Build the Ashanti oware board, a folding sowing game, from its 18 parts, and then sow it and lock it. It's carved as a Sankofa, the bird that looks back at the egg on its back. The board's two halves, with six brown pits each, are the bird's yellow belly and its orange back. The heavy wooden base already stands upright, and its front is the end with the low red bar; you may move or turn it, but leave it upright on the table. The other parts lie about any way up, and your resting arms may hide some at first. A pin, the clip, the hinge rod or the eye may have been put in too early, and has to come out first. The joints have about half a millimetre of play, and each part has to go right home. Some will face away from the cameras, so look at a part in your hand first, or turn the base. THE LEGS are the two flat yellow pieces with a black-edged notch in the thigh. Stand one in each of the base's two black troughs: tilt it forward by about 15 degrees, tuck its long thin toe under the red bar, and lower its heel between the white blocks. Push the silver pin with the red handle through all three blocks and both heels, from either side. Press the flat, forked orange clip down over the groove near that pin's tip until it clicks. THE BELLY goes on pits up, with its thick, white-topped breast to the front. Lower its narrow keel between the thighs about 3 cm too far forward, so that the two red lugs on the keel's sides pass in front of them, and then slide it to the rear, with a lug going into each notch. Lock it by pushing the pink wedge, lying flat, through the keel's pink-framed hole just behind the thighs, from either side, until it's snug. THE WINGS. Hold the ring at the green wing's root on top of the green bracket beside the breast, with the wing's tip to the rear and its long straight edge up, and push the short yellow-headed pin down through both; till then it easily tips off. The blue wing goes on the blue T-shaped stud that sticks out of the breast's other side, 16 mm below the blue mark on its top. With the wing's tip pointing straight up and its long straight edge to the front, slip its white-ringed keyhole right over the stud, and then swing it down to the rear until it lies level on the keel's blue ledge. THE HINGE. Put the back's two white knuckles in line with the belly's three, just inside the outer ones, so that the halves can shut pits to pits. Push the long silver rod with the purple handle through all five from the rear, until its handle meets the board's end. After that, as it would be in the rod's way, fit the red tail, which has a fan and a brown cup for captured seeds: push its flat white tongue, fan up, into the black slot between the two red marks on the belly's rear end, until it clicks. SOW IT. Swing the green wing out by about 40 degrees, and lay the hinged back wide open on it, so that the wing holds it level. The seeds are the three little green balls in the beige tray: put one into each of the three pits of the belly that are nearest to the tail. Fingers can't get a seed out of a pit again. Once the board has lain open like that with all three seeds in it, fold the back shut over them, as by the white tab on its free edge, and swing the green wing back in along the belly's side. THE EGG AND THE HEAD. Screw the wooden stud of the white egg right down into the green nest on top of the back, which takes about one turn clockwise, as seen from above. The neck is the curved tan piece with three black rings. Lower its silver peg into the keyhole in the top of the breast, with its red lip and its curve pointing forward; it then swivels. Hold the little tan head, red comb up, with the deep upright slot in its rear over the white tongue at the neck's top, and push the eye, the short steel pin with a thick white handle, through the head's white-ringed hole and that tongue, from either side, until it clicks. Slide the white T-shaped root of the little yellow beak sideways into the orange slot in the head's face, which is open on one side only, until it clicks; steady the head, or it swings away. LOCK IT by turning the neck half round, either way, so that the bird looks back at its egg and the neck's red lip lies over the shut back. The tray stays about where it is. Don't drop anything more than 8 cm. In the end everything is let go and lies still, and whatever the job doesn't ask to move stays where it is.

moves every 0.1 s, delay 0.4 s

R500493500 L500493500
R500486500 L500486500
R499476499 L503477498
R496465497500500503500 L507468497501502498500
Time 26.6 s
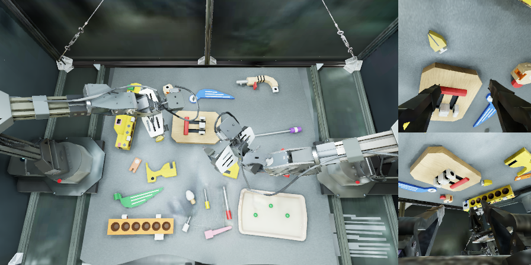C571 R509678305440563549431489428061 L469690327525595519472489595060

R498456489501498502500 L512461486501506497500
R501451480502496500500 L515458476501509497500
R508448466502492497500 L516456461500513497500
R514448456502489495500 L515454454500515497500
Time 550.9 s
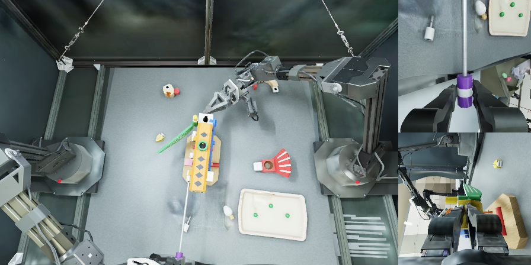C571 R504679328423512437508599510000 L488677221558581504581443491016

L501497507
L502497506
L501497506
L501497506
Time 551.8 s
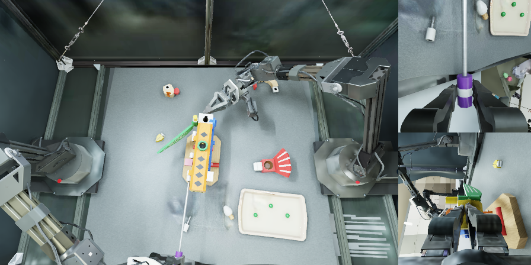C571 R504680329423512437508599510000 L487678221558582504581443490016

L502500504
L502501504
L502500504
L502500504
L502500503
L502501503
L502501503
L501501503
L501500503
L501501502
L501501502
L501500502
L501500502
L501500502
L501499501
L501500502
L501500501
L501500502
L501500499
L500501496
L500500493
L500500491
L499501492501500500490
L498502493
L497501492502502500490
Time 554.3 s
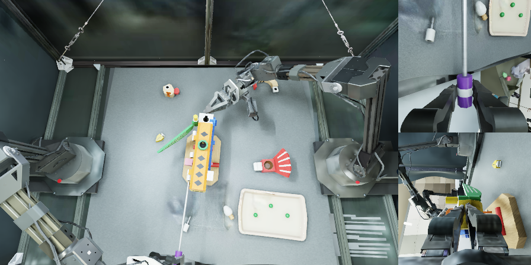C571 R504680329423513438508599510000 L487677222558581504581442491016

L497501493
L497501492
L498501492
L498501492
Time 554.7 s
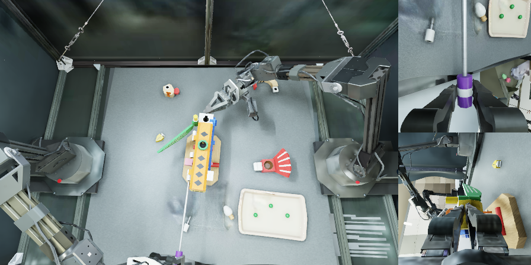C571 R504680329423513438508599510000 L487677222558581505581443491016

L498501492
L498500492
L498500493
L498499493
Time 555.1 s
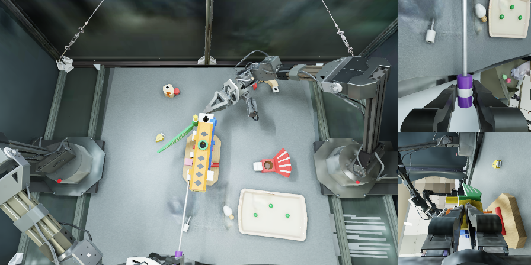C571 R504680329423513438508599510000 L487677222558581506582443491016

L497500492
L497500492
L497500493
L498500495
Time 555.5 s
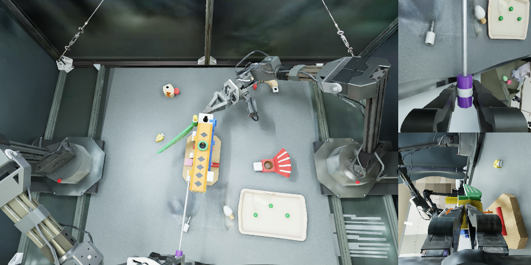C571 R504679328423512437508599510000 L488677222558581507581443490016

L498500496
L498500497
hold
hold
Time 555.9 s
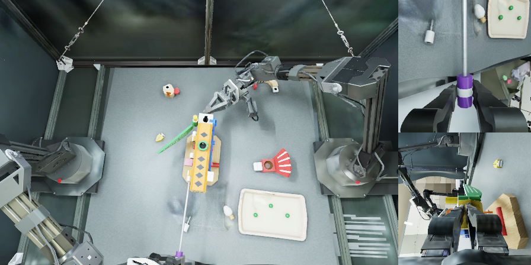C571 R504679328423512437508599510000 L488677221558581506581443490016

hold
hold
L500500501
L499500502
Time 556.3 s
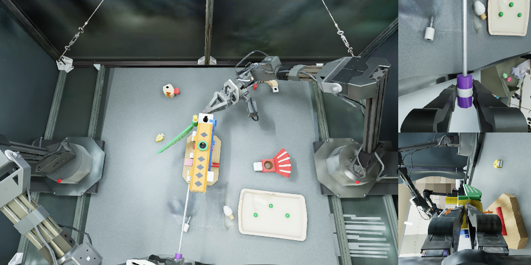C571 R504680329423512437508599510000 L487677220558581506581443489016

L499500502
L499499503
L498499503
L498499504
L498500504
L498499503
L498499503
L498499503
L499498503
L500498502
L500498501
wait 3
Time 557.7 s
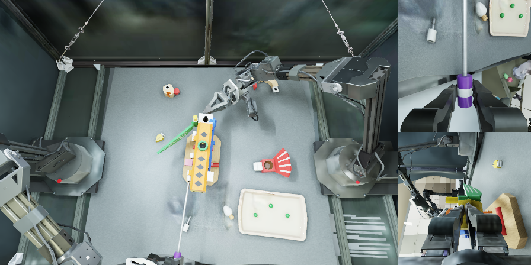C571 R504680329423512437508599510000 L486677221558581506581443489016

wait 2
L500499501
L500498500
L500498500
L500498500
L500499501
L500499502
L500499503
L500500505
L501501507
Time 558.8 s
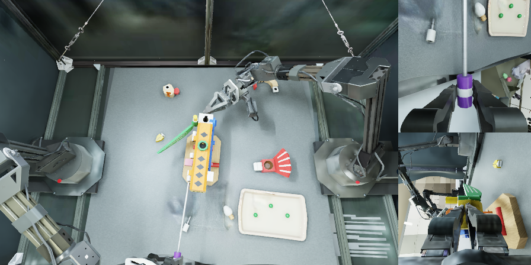C571 R504680329423512437508599510000 L486676221558581506581443489016

L502501508
L503501510
L503500508
L503500508
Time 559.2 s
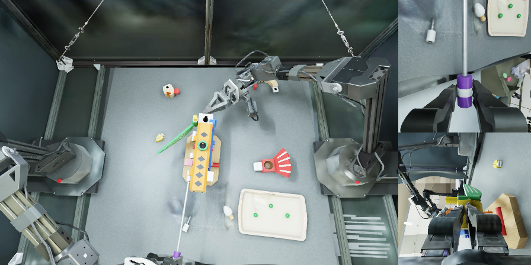C571 R504680329423512437508599510000 L486676221558581505581443489016

L503499505
L503500505
L503500506
L503500506
